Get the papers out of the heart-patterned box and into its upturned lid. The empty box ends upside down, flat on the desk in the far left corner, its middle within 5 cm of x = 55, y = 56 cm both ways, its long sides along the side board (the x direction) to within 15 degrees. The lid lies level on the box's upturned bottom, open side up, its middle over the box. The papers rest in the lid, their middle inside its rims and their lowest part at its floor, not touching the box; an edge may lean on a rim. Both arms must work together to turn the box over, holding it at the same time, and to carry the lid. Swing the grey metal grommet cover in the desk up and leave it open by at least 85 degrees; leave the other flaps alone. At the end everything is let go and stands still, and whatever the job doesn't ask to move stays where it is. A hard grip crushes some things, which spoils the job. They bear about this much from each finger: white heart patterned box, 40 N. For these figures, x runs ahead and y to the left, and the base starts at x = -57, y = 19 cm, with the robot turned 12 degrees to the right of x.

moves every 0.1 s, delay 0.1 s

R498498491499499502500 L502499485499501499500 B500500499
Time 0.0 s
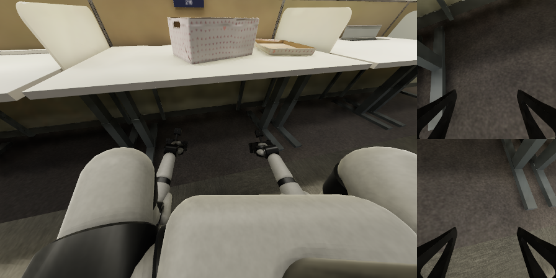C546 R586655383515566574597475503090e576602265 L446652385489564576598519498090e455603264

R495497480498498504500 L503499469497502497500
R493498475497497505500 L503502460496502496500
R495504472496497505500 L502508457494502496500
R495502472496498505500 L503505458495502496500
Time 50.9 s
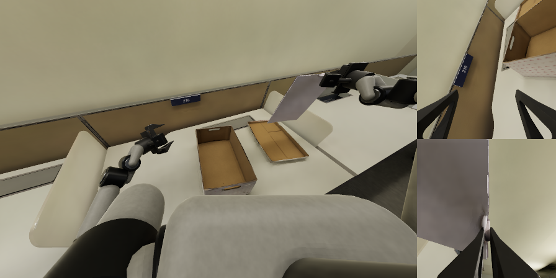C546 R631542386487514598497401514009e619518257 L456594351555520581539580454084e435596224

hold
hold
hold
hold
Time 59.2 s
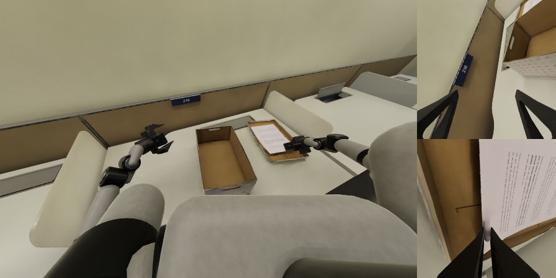C546 R635650366495593536485463592009e611559277 L456594351555520581539580454084e435596224

R494510503495499500492
R496504505496499500492
R496505505496499500492
R495506505496499500492
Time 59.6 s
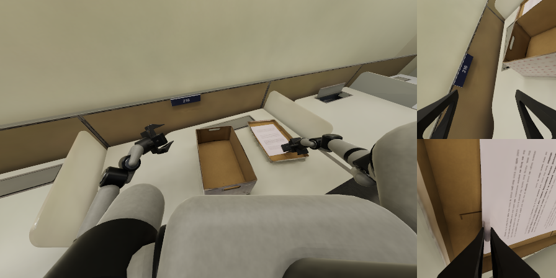C546 R635653366496595530484470594009e606563283 L456594351555520581539580454084e435596224

R494506504496500500492
R492505502
R493504499
R497504497
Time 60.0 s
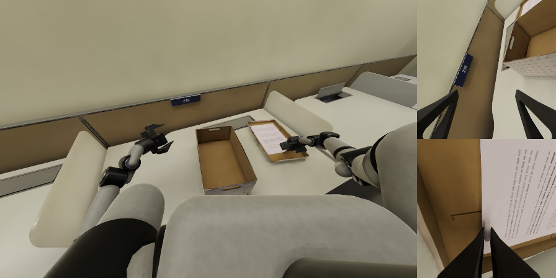C546 R634654368496596528484472595009e602565286 L456594351555520581539580454084e435596224

R500502497
hold
R501501498
hold
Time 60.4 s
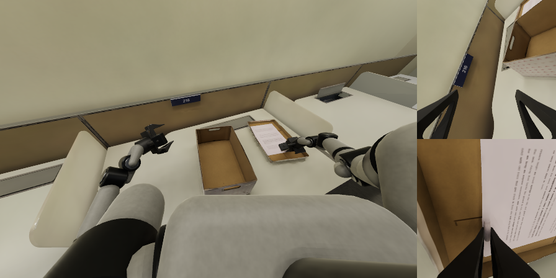C546 R634655368495596527484473595009e602565286 L456594351555520581539580454084e435596224

hold
hold
hold
R500497500500500500540 L504501496501502502500
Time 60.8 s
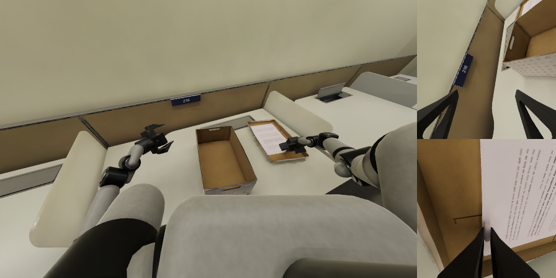C546 R634654368496596527485472595009e602565286 L456594351555520581539580454084e435596223

R499495501500500500540 L508503493503503504500
R499485508501500500540 L511505491505504505500
R503472517502501499540 L512505490505505504500
R503462520502501499535 L512506490504505504500
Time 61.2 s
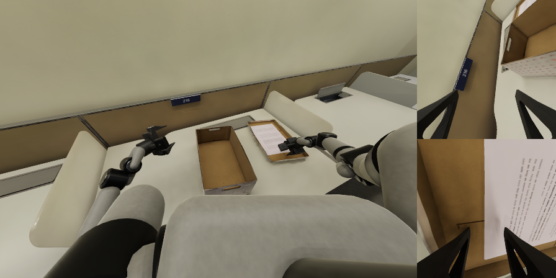C546 R632652369495596526484474595064e603562286 L460594348558518579532584457084e436596222

R500459517501500500522 L510506491504504504500e506503496
R503468512501501499507 L507505494503503502500e507504498
R504464510 L505504494503502502500
R501462505 L506505493503503503500
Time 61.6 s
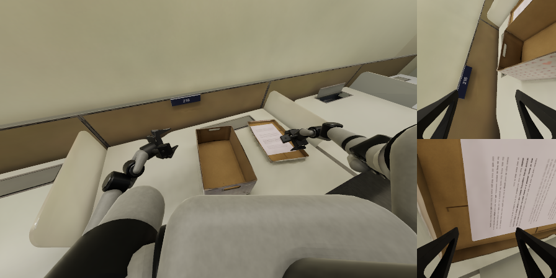C546 R632641372495597525484474595085e605554286 L463596345561517577526588460084e437596221

R504465504 L506504494503503502500
R494470501508497504500 L506505494503503502500
R477480492511492510500 L507506493503503504500e508504498
R480490491508493508500 L506505494502502502500e509505498
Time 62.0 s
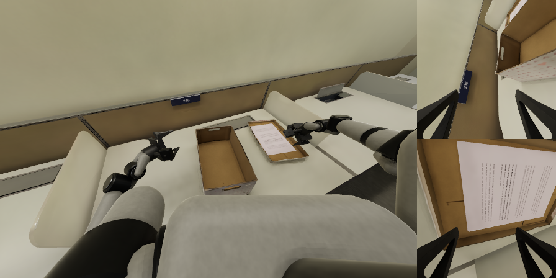C546 R627630372488594533481465592085e611546280 L466597342565516575520591464084e438597221

R484490489507494507500e514494480 L506505494502502502500
R472486489510492510500e515493478 L508506492503504504500
R475491490508493509500 L507505493502503502500
R481491489508494508500 L505505494503502501500
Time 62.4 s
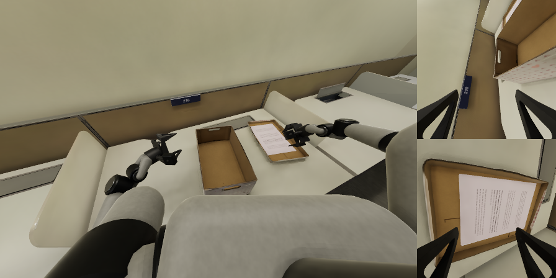C546 R618626369475588541477453585085e616544273 L469599340567515573515593466084e440598220

R473488488510492511500 L507506493504503503500e510505499
R476490489507493509500 L505506495502502502500e511506500
R477490489507493509500 L504505496502502501500
R471486489510491511500 L507507494502503503500
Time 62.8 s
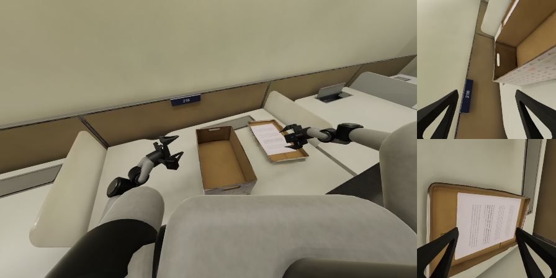C546 R611622365461579548475441577085e618542269 L471600338569514571512595470084e442600220

R476491490508493508500 L505506496502502502500
R477492488507493508500 L505505496502502501500
R471487487510491510500 L507508495503503502500e512506501
R476490490507493508500 L505507496502502502500e513507501
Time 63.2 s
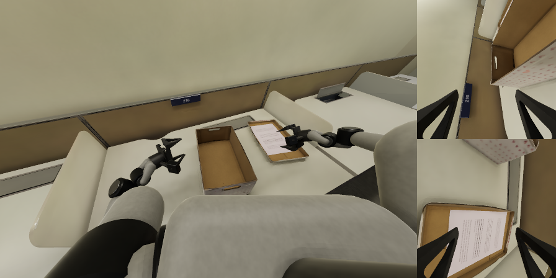C546 R600617362446566552476428565085e619541267 L474603335572514568507596473084e444601220

R479494490505494507500 L507516498502501501500
R479491490507494508500 L511529496502502503500
R473488488509492510500 L513535496503502501500
R474489488508492509500 L511533499
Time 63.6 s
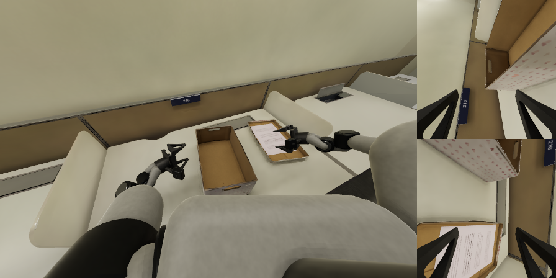C546 R591615358435555553478420556085e620542265 L478613334573515567503597476084e450604221

R476489489508493509500 L511533502
R476487491508493509500 L510532503
R483491493505495506500 L507521502
R483491493505495506500 L508520502
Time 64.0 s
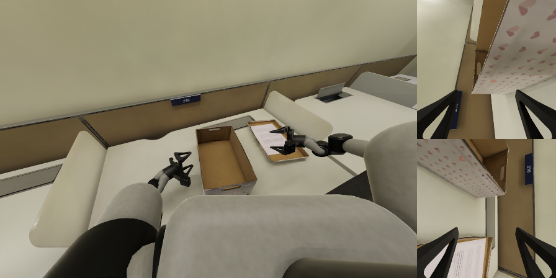C546 R584612354426544551482414547085e620545264 L482627334573515567502597476084e456607224

R479488492508493508500e503513493 L512525503
R474487489509492510500e503518492 L516535502
R481496488504495507500 L510521502
R477502484504494508500 L503506502
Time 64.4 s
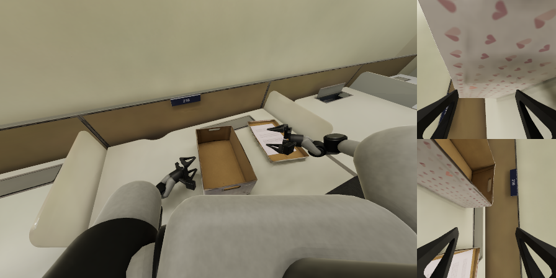C546 R576608352419531549487408537085e620550263 L487638335573515567502597475084e460609227

R470494486510491511500 L500497502
R473493489508492509500e498529492 L500497500
R476513489503495507500 L500498500
R479529489501496505500
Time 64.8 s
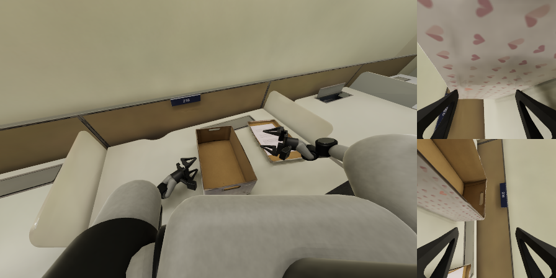C546 R568608348412520544492404526085e619560261 L487637335573514567503597476084e461609228

R479528493502497506500
R482528495501499504500
R485531496
R487532497e476541494
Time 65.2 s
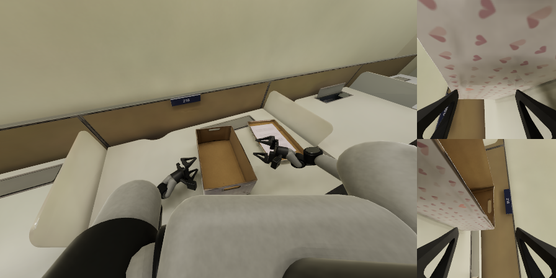C546 R562621347411517542493403524085e614574259 L487637335573513567503597477084e461609228

R489522498e478535494
R488519497
R488517497
R492514499e481522498
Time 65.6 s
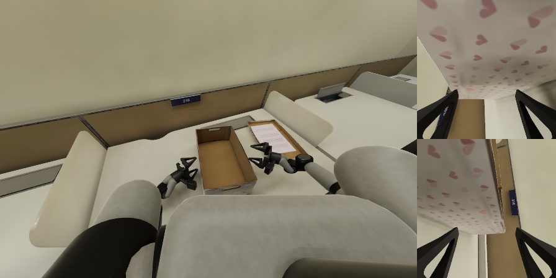C546 R558630346411516542494403525085e607585258 L487637335573513567503597477084e461609228

R492509499e480522496
R492511498
R491510497
R495506499
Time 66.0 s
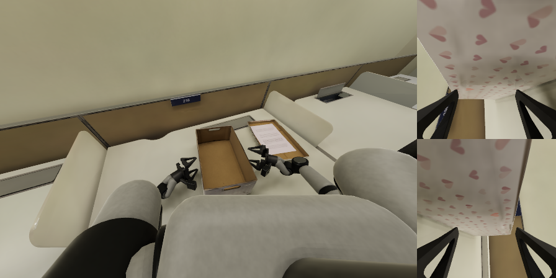C546 R557634346411516542494403524085e601591258 L487637335573513567504597477084e461609228

R495503499e482515498
R494504499e479518498
R493506500
R492505497
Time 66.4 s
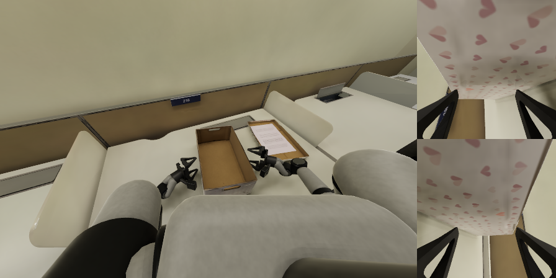C546 R556637346411516542494403524085e597595258 L487637335573513567504597477084e461609228

R498500499
R499498499e494504499
R499497499e494504499
R498498500
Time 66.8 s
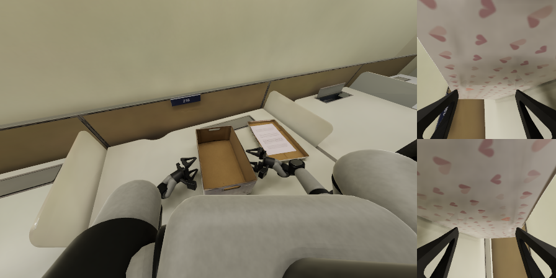C546 R555637346411515542495403524085e595596258 L487637335573513567504597477084e461609228

R498499499
R499498500
R499498500
hold
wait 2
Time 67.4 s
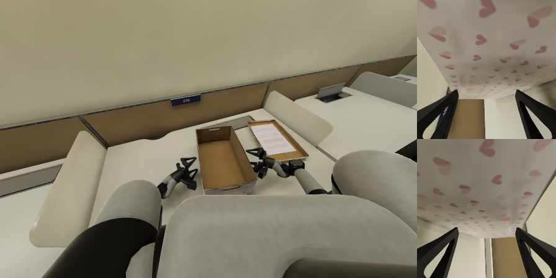C546 R555637345410515542495403524085e594597257 L487637335573513567504597477084e461609228

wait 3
R496500499 L502500499
R491501498 L506501499
R488502497 L508502499
R489502497e489508494 L510501499
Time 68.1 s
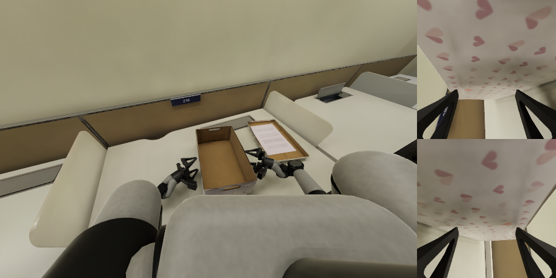C546 R552638344410515541495403524085e593598256 L488638335573513566503597477084e462609228

R489500499e487509494 L509501500
R487500498 L511499501
R486499497 L512497502
R485500496 L514497501
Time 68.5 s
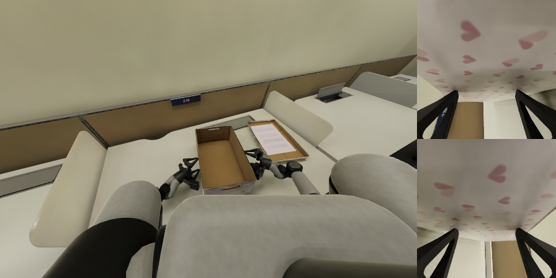C546 R551638345412516544495403524085e590600254 L489639336571514569504597477084e463610228

R484500495 L517497499
R484500494500497502500 L517497498500503500500
R485500493500496502500 L516497496500504500500
R485500493499496502500 L515497495500504499500
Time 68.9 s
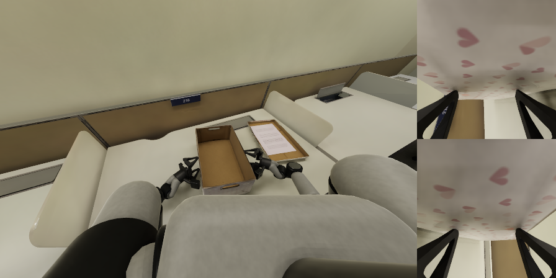C546 R551638346412515546495403523085e590601253 L489639337570514570504597477084e464610227

R485500493499496502500 L515497495500504499500
R485501493499496501500 L515497495500504499500
R485500493499496502500 L515497496500504499500
R485500493499496502500 L515497495500504499500
R485500493499496502500 L515497495500504499500
R485500493499496502500 L515497496500504499500
R485500493499496502500 L515497496500504499500
R485500493499496501500 L515497495500504499500
R486500493499496501500 L515497495500504499500
R485478493495495501500 L515475496496505498500
R485457494491494501500 L515453496492506498500
R486452494487493500500 L515448496488508497500
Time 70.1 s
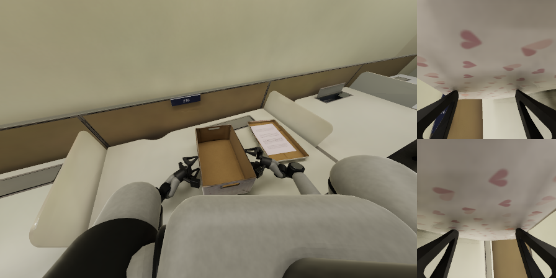C546 R551630346412518544495404529085e595597252 L489631337570518569505595470084e462609226

R487461492482492500500 L514458496484510495500
R487468490479491500500 L513465496482510494500
R488465493481492501500 L513461498483510493500
R489463497482494501500 L513459501484510493500
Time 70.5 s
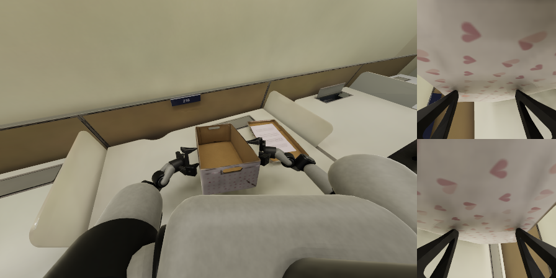C546 R550618346411530534492416554085e609584252 L489619338576530557508583445084e453606225

R488465496481494501500 L512461502484509493500
R488468497481494502500 L512464503484509493500
R489470497481495503500 L512465503484509493500
R489472498481496503500 L511466504484509493500
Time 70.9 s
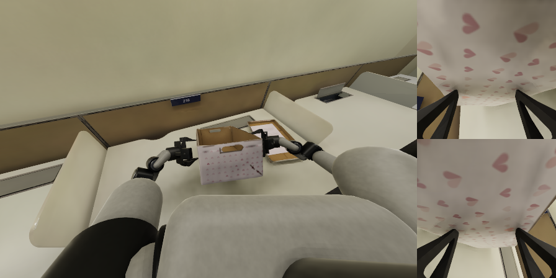C546 R551608348410537522491434575085e617570257 L489609341582537543510565425084e444603231

R489472499481496503500 L511468504484509493500
R488475499481496504500 L511472505484508492500
R488477499481497504500 L511475506483508492500
R488482499481498504500 L511480506482508492500e482486530
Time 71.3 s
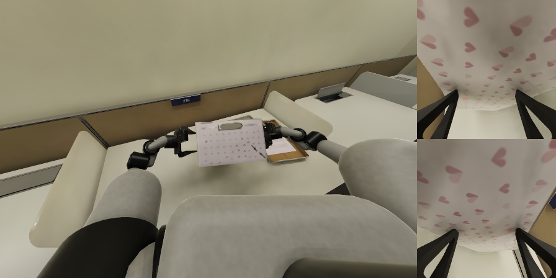C546 R551601350409539512493457590085e619562261 L489601345587539529510543410084e438600241

R488484499480498505500 L511481506483508492500e481483530
R488486500480498506500 L511484506482507492500
R488488501480498506500 L510487506482507492500
R487490502481498506500 L509490506482507493500
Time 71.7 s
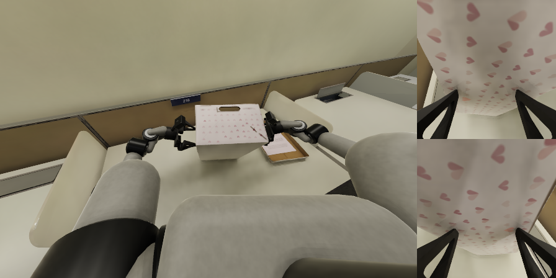C546 R551599352407538503497484599085e618559265 L489598349592537514508517402084e433594252

R487490502481499507500 L509491506481506493500e487479528
R487491503480500507500 L509492507481506493500e486477528
R486491504480500507500 L508492508481505493500
R486489505481500508500 L508492507482504493500
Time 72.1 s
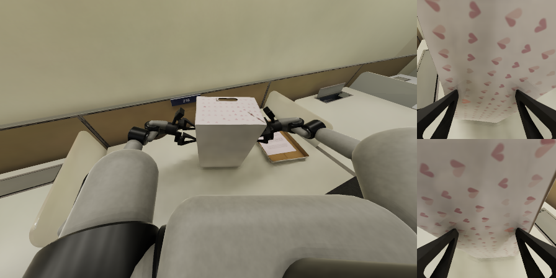C546 R551599354406533497501512599085e616559269 L489598354595532502506489401084e430588263

R486489505481500509500 L510492506482504492500
R488490505481501510500 L512492506482503490500e499484522
R487491505482502511500 L512491505482502488500e499484520
R487491505483503511500 L509491505483501489500
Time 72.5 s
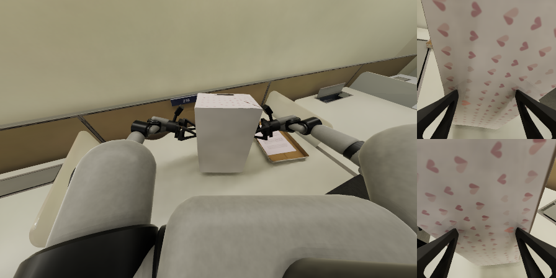C546 R551599357403522495504537593085e613560273 L490598358598521495503463407084e430583271

R486491505482503512500 L508493506483500490500
R489491505482503511500 L511493505482499489500
R489492506482503510500 L513492503482499489500
R488493506482504510500 L513493503483498490500e504494511
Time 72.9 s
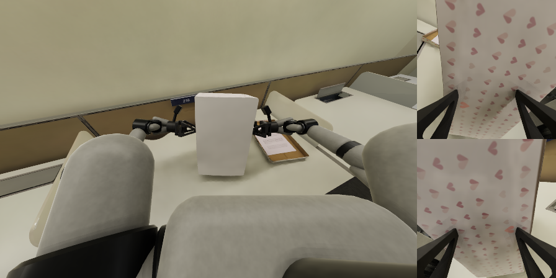C546 R551599360400509499505559580085e611562275 L489598362600509497503440420084e431581276

R488495506482505510500 L513496504483498490500e504494510
R487498506482505509500 L511500504482497491500
R487500506482504509500 L511501504482496491500
R489503506482505508500 L512502504483495492500
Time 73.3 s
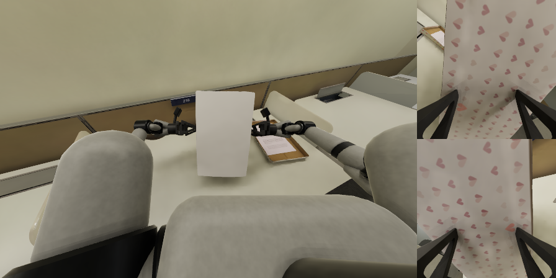C546 R551601362400499508505578562085e609564277 L489600365600500504503422438084e433580279

R489503506482506508500 L511503504483495492500
R488506505482506507500 L512507502482494492500
R488509504482506507500 L514510501482494492500
R488514503482506506500 L514513500482494493500
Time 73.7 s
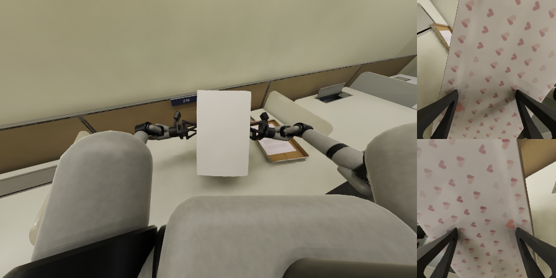C546 R551605365402496521505591541085e607567278 L489604368598496517504409459084e437584279

R488515502481506506500 L514515501482494494500
R489516501481507506500 L513516500482494494500
R488517501482507505500 L514517499482494494500
R489521499481507504500 L514519498482494495500e521515498
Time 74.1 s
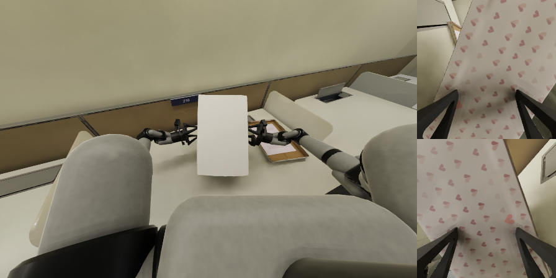C546 R551613367406498535504598517085e605571278 L489612370595499531505401484084e444590278

R488522499481506504500 L515521498482494495500e522514498
R487522497482505503500 L514521497483494497500
R486520495485504502500 L514519496485495497500
R487516495487503502500 L516515496489497497500e514508497
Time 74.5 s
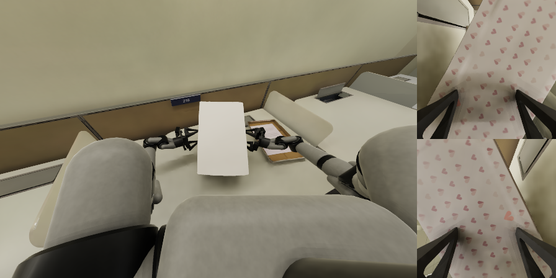C546 R552622368411506546503600493085e603574278 L489622370590507543504400508084e452595277

R488512496490502502500 L517511495492500497500e503503496
R486508495493500502500 L514509494493501499500
R484506494494499503500 L512507495494501499500
R485505495494500503500 L514504496496500498500e496501495
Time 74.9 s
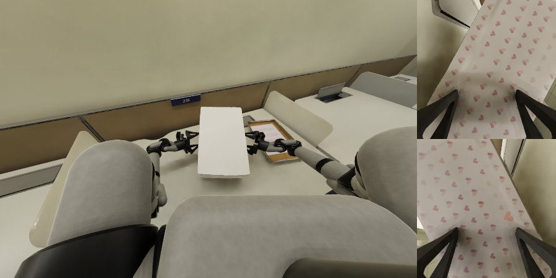C546 R553627368414511550503598482085e603575277 L490627370588512546504402519084e454597276

R485505496495499502500 L515503496496500497500e492499494
R484505494495499502500 L513505493496502499500
R483504494495499502500 L512505494496502500500
R484501494496498502500 L514502494498503499500
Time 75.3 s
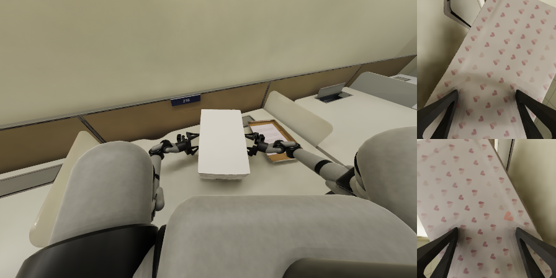C546 R553631369417515553502597476085e603576277 L490630371586515549502403525084e452598274

R484498494499496502500 L515499494499503498500e494497498
R485496494500496503500e496506499 L516496495500504498500e493497499
R485495495500496503500e496506499 L515495494501504498500
R482494494500496503500 L513492496502504498500
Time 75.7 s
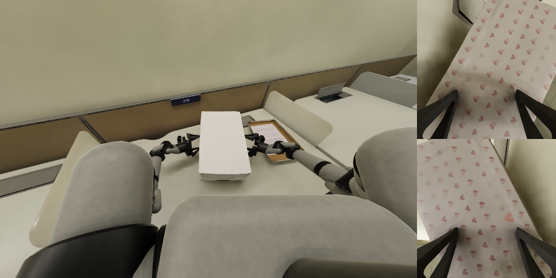C546 R553631369417516554502597475085e602577276 L491632370586516549502404528084e450597274

R482494494500495503500 L512492496502504498500
R482494494500495503500 L513492496502504498500
R483494494500496503500 L513492496502504497500
R483495494500496503500 L513492496502504497500
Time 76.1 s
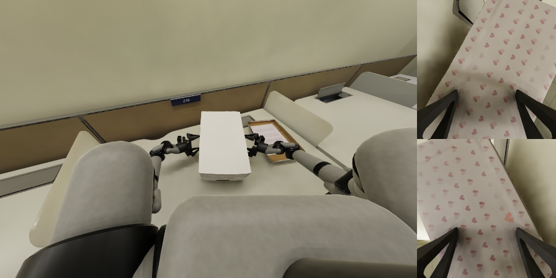C546 R553632369417516553502597474085e602577276 L491632370586516549502404528084e450597274

R483494494500496503500 L514492496502504498500
R483494494500496503500 L514492496502504498500
R483494494500496503500 L514492496502504498500
R483494494500496503500 L514492496502504498500
R483494494500496503500 L514493496502504498500 B502503506
R483495494500496503500 L514492496502504498500 B502506511
R483494494500496503500 L514492496502504498500 B503509516
